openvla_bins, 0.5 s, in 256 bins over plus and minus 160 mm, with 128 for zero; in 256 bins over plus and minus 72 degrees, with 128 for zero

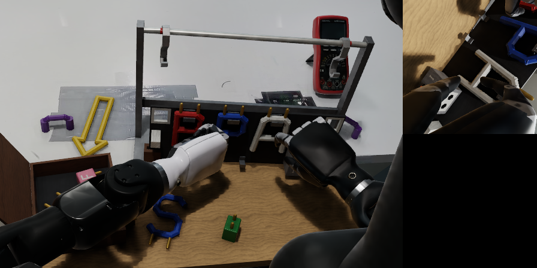R 143 32 870, -41 2 91, -54 -81 -23, 24, tips -6 89 168, -6 138 177, -16 96 119, -34 97 119, -51 98 109. L -4 9 909, -6 -51 86, 99 5 9, 10, tips -13 100 168, -14 139 175, 1 103 122, 22 107 121, 38 110 118. Camera 719, 10 -71 -70

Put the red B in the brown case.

128 128 128 128 128 128 78 128 127 128 128 128 128 128 128 128 128 128 128 128 128 128 130 135 107 128 128 128 0 128 128 128 128 128 128 128 128 128 128 128 128 128 128 128
